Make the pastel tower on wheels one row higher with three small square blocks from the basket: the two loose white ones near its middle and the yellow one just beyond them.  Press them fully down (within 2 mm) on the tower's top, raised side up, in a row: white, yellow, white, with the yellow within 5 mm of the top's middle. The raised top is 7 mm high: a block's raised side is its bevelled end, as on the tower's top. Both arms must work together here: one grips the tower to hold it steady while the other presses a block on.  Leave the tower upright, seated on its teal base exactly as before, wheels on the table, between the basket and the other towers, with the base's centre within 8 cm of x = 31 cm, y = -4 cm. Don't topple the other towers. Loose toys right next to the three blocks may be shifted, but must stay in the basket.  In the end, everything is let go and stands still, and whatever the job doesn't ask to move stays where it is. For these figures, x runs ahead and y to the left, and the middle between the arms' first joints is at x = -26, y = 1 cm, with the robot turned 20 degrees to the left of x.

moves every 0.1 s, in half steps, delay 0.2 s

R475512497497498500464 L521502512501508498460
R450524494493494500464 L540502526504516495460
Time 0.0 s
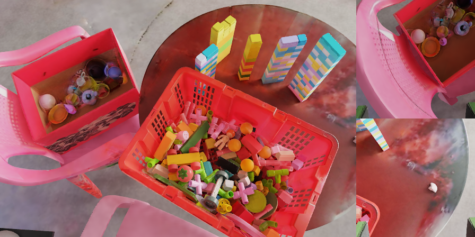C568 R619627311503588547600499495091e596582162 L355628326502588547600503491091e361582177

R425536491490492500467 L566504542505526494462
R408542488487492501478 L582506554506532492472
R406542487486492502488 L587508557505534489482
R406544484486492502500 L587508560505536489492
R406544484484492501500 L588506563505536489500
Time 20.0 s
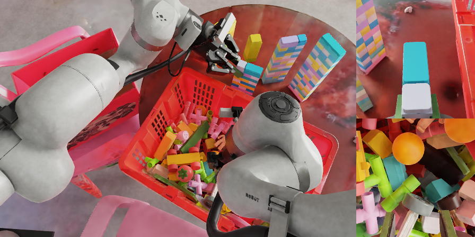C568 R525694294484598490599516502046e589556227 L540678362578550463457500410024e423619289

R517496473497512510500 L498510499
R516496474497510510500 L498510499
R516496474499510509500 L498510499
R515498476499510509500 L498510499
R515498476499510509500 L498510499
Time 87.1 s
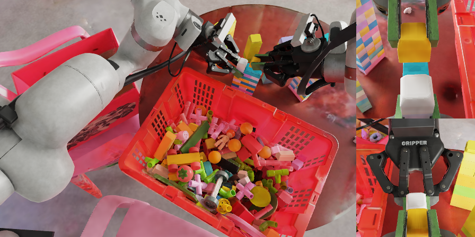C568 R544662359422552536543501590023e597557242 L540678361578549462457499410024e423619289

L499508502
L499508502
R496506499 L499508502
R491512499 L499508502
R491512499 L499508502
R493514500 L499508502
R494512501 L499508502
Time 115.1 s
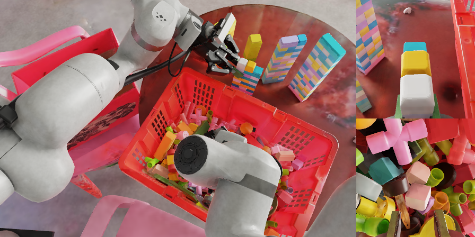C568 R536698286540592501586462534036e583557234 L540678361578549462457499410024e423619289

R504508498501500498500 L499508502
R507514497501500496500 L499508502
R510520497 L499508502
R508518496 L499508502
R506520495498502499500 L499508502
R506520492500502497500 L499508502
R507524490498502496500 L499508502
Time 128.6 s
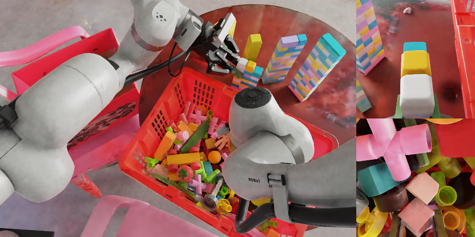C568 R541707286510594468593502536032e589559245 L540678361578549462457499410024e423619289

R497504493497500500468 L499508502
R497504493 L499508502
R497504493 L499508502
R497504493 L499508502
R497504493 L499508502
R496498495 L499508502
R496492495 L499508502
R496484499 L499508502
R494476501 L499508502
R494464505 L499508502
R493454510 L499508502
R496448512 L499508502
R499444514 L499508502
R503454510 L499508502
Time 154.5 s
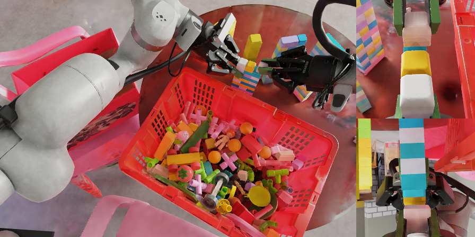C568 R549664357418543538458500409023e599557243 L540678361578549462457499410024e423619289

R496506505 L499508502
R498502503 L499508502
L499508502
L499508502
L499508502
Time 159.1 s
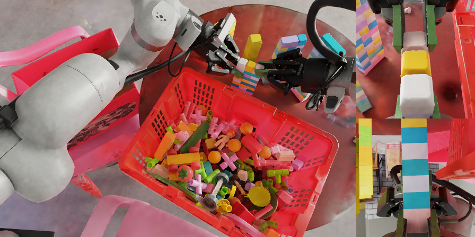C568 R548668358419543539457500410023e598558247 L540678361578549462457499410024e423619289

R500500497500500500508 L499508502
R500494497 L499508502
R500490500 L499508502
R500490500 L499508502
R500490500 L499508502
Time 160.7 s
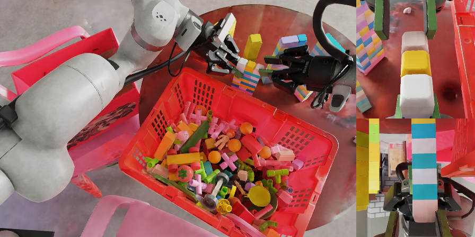C568 R551665358419544540456502410039e599558244 L540678361578549462457499410024e423619289

R550430445495496504500 L499508502
R549428439496496505500 L499508502
R533446447496496505500 L499508502
R516466457495498504500 L499508502
R503486465495496504500 L499508502
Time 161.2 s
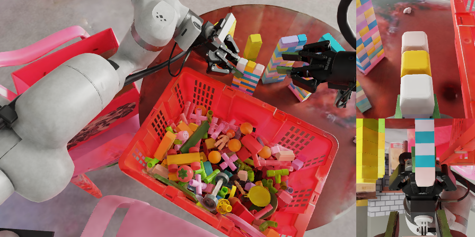C568 R560656354420544541456503410039e601556235 L540678361578549462457499410024e423619289

R495496472493496503500 L499508502
R498500476493496503500 L499508502
R498500479493496503500 L499508502
R497498480493496503500 L499508502
R497498480493496503500 L499508502
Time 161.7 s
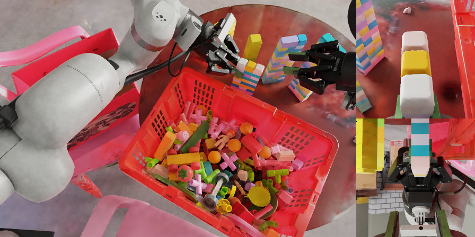C568 R562653352420543541456504410039e602555230 L540678361578549462457499410024e423619289

R497498480493496503500 L499508502
R497498480493496503500 L499508502
R497498480493496503500 L499508502
R497496483495496504500 L499508502
R499494487 L499508502
R500494493 L499508502
R501496496 L499508502
R500498497 L499508502
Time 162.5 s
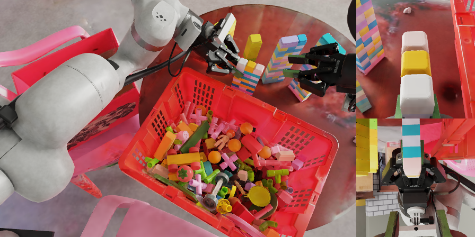C568 R561653350419544538458500409039e602555229 L540678361578549462457499410024e423619289

L499508502
L499508502
L499508502503498500523
L499508502503498500523
L499508502503498500523
L500502503503498500515
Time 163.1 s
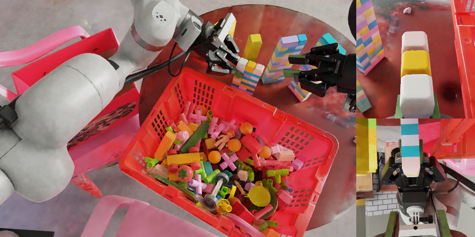C568 R561653350418543538458500409039e603555229 L540678361578549462457499410028e423619289

L501490506504498498506
L501482508
L501482508
L501482508
L501482508
L501482508
L501482508
L501484506
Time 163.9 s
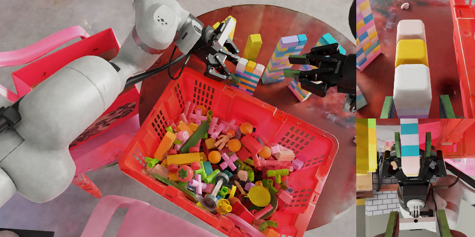C568 R561653350418543538458500409039e603555229 L540681361578550462457498410047e424620289

L495482506
L489484505
L484484506
L481484506497500500500
L474480506
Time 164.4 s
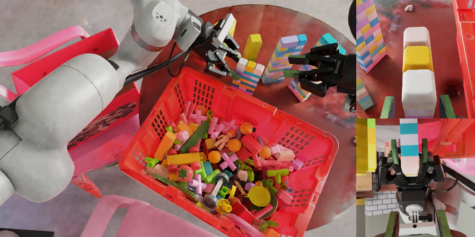C568 R561653350418543538458500409039e603555229 L539678362578550463457500410047e423619289

L467476505
L454472509496504499500
L449470510496504499500
L449472510496504499500
L459480502496504499500
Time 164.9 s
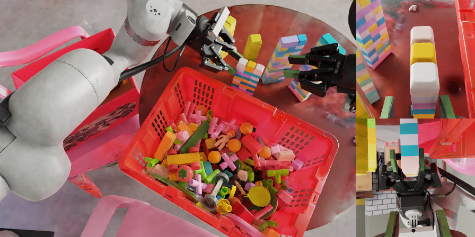C568 R561653350418543538458500409039e603555229 L536675365579550465459501409047e422616289

L465484497494504501500
L469486495494506501500
L472488495494506501500
L471486496496506499500
L470488498
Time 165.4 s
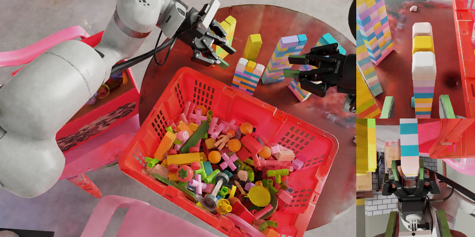C568 R561653350418543538458500409039e603555229 L530671368579550465459500409047e421612290

L470488498
L471488496
L476490495
L481492492
L484494491
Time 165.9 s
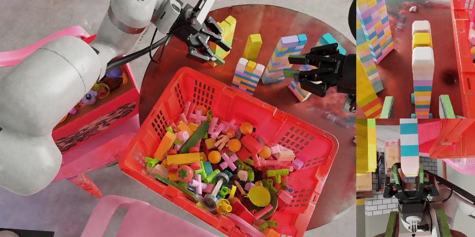C568 R561653350418543538458500409039e603555229 L527669370579549464459500409047e420611290

L487496491
L487498491
L487498491
L487498491
L487498491
L487498491
L489498492
L492496494
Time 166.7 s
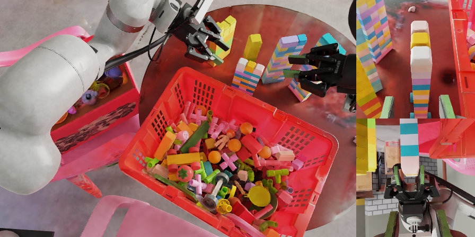C568 R561653350418543538458500409039e603555229 L526669369579549463458500409047e419610290

L497496498
hold
hold
hold
hold
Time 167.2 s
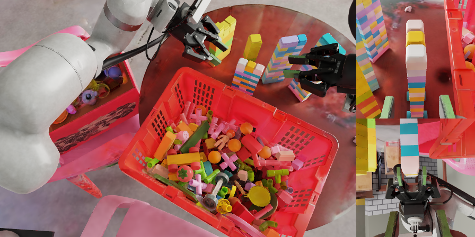C568 R561653350418543538458500409039e603555229 L525669369578549462457499410047e419610290

hold
hold
hold
hold
hold
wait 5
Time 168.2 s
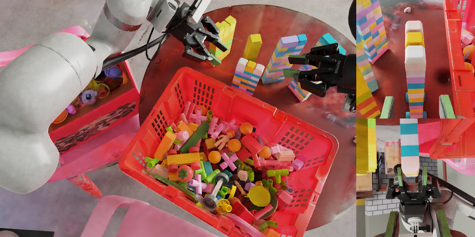C568 R561653350418543538458500409039e603555229 L525668369578549462457499410047e419610291

done
